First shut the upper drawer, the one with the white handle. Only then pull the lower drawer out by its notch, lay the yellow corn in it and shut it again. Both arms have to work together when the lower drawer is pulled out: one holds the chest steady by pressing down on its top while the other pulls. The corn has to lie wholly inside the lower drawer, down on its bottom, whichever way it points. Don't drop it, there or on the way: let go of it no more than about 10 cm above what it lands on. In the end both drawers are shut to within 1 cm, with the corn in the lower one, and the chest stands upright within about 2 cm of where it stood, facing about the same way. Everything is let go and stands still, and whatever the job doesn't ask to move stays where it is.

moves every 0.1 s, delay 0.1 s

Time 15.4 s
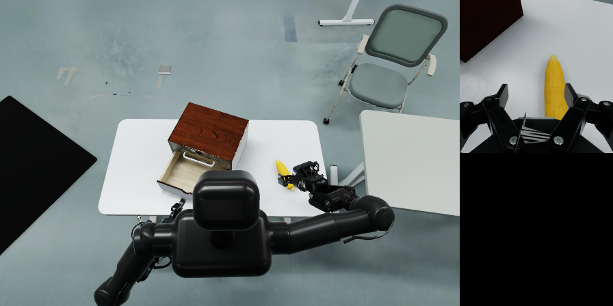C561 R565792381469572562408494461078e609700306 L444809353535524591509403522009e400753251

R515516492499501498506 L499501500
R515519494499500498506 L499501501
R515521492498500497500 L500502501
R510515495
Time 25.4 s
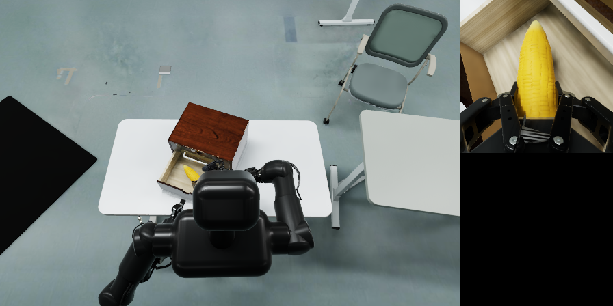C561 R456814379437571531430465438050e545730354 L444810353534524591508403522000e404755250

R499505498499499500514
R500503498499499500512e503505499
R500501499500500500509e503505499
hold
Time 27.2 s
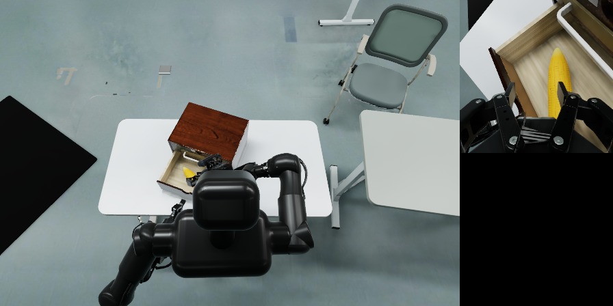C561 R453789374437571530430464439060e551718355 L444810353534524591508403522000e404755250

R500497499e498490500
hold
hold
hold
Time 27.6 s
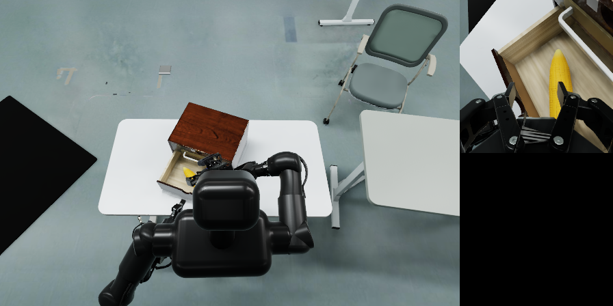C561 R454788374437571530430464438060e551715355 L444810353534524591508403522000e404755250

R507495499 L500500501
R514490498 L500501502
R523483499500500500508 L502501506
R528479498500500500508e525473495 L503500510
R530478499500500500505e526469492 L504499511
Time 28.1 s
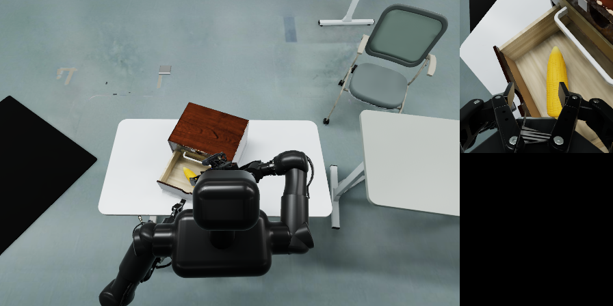C561 R460783372437572529430463438065e557711354 L444811354534524591509403523000e404756250

R532480502501500500507 L506500515
R534484503501501500506 L507500519
R536486502 L508499521
R523490501 L505499514
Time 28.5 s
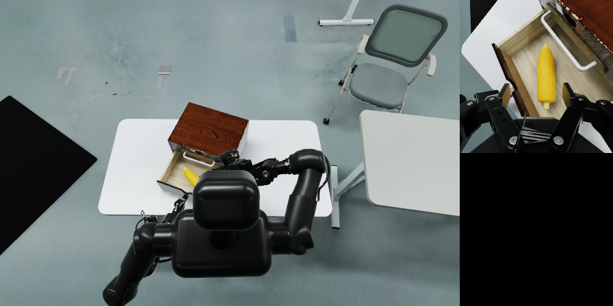C561 R473776371436571529430463438073e569702350 L446812360534525591509403523000e405760254

R524492503501500500506e519486488 L506498517
R531492502500500500506e525486483 L508499522
R537491506 L510497527
R525493504 L508497519
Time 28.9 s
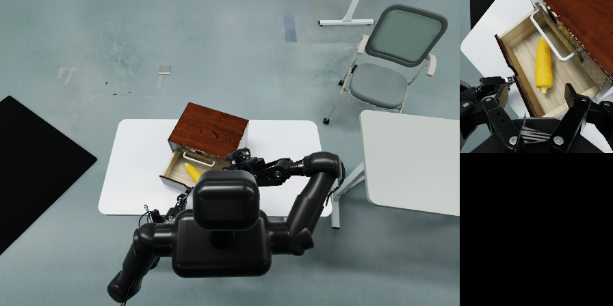C561 R484773372436571529431463438079e579697345 L449812367534525591509403523000e406764258

R526494503500501500506 L509497522
R532492502500500500506 L511498528
R537491505 L512496533
R528493504 L513496535
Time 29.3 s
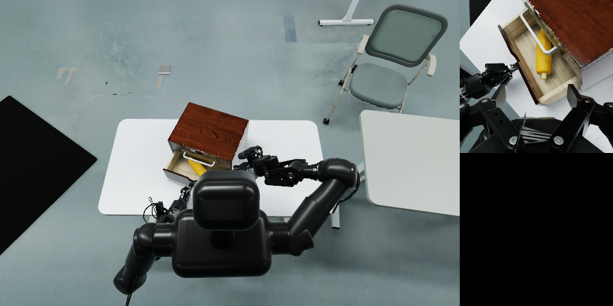C561 R495770372436571529431463438084e589695337 L452812376534525591509403523000e409769265

R521495503 L514496537
R515496501 L513495532
R508498502 L513495532
R503500501 L514496535e502507535
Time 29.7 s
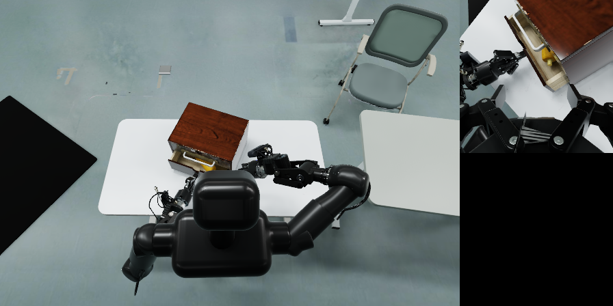C561 R503768373436571530430463439084e595694331 L457812389534525591509403523000e412774275

L510495525e498503528
L507494520
L506498520
L507497518
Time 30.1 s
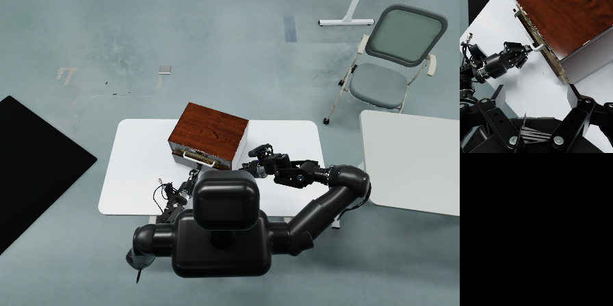C561 R503768373436571530430463439084e595694330 L460812398534524591509403523000e413776285

L506497513
L502497505e493497510
L499497500e489496506
L490494491501501501514
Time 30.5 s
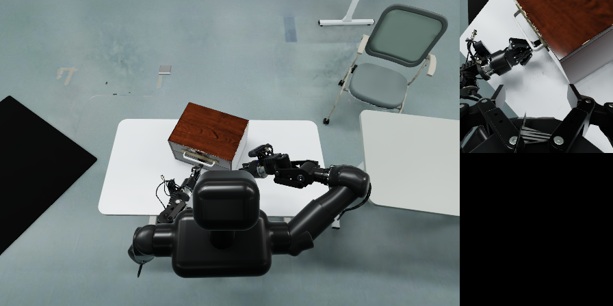C561 R503768373436571530430463439084e595694330 L462812401534524591507403523000e413776289

L486493483500501500506
L481490477499500500527
L479484476500500501524
L481485479500500501516
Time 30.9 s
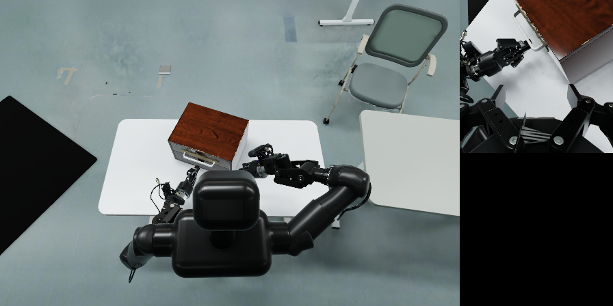C561 R504768373437571530430463439084e595694330 L457807395535523591507403522020e407773284

L484486485499500501540
L487485490500500501540
L490486492500500501529
L492490493500500500510
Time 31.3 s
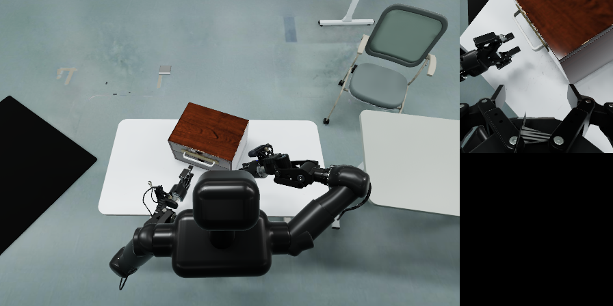C561 R504768373437571530430463439084e595694330 L452801389535524591508403522064e401769277

L493491495
L494493496
L496494497500500501517
L496494497500500501517
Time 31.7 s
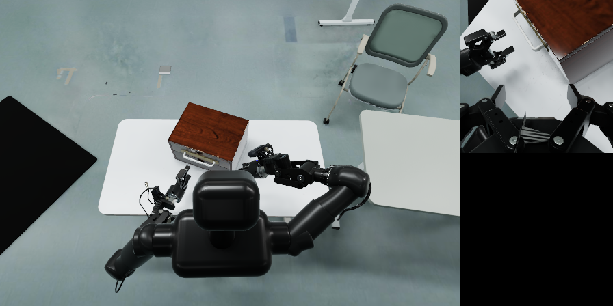C561 R504768373437571530430463439084e595694330 L450797387535523591508403522073e399766275

L495494497500500500511
L495494497
L497496498
L498498499
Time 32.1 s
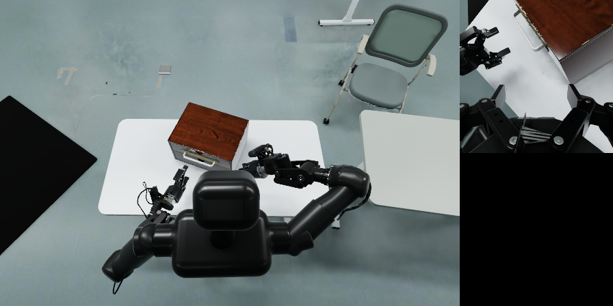C561 R504768373437571530430463439084e595694330 L448795386535523591508403522086e397765274

hold
hold
hold
hold
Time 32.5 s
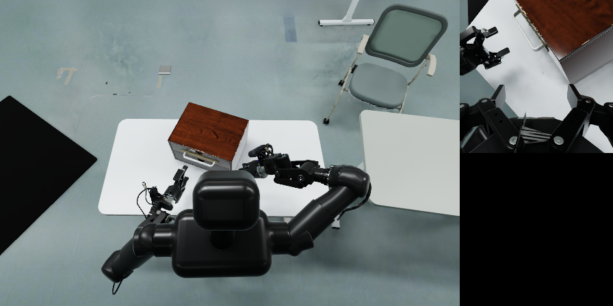C561 R504768373437571530430463439084e595694330 L448795386535524591508403522086e397765273

hold
hold
hold
hold
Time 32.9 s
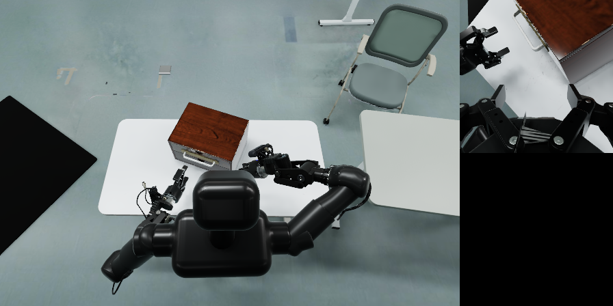C561 R504768373437571530430463439084e595694330 L448795386535524591508403522086e397764273

hold
hold
hold
hold
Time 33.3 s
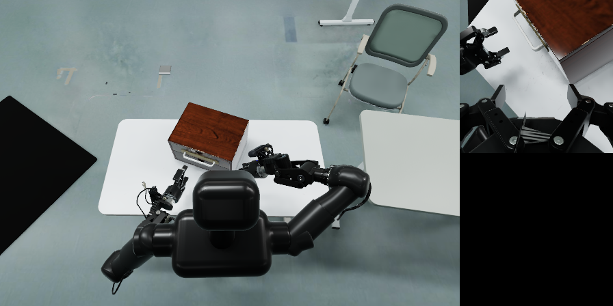C561 R504768373437571530430463439084e595694330 L448795386535524591508403522086e397764273

hold
hold
hold
hold
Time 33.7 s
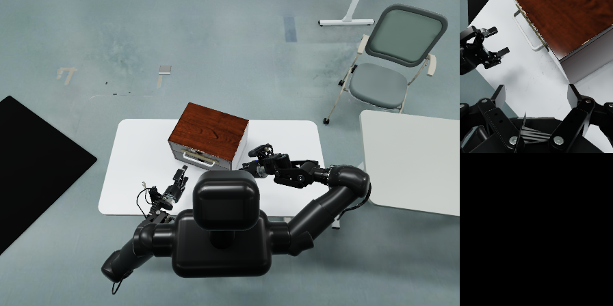C561 R504768373437571530430463439084e595694330 L448795386535524591508403522086e397764273

done
